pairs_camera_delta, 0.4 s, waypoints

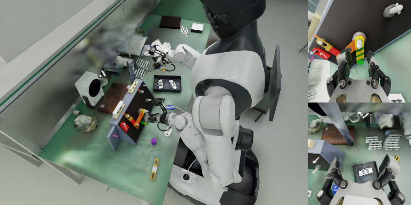R -26 -261 1207, -80 20 56, 25 -74 62, 120. L -42 89 1065, -82 -6 58, 58 -12 81, 44. Camera 995, 0 -62 -79

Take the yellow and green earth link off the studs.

L: position x=-8 y=+1 z=+6 rotation rx=+1.0 ry=-3.5 rz=+2.2 grip=+1
